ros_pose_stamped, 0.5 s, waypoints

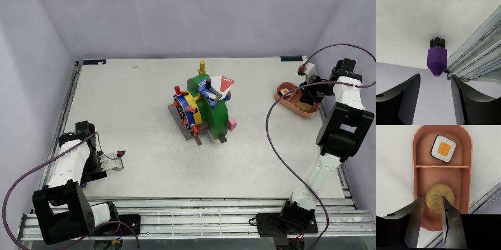R 481 -443 88, 52 41 -74, 72 -68 13, 25. L 156 419 75, -6 24 -97, -95 -32 -2, 45. Camera -165 18 971, 51 2 -86, -1 -100 -2
right_pose: {position: {x: 0.4809, y: -0.4428, z: 0.0881}, orientation: {x: -0.847, y: -0.394, z: -0.348, w: 0.083}}
right_gripper: {position: 0.0250}
left_pose: {position: {x: 0.1564, y: 0.4195, z: 0.0746}, orientation: {x: -0.808, y: 0.576, z: 0.097, w: 0.080}}
left_gripper: {position: 0.0451}

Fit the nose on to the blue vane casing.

right_pose: {position: {x: 0.4710, y: -0.4173, z: 0.0782}, orientation: {x: -0.843, y: -0.386, z: -0.345, w: 0.146}}
right_gripper: {position: 0.0242}
left_pose: {position: {x: 0.1540, y: 0.4199, z: 0.0761}, orientation: {x: -0.804, y: 0.580, z: 0.103, w: 0.077}}
left_gripper: {position: 0.0459}
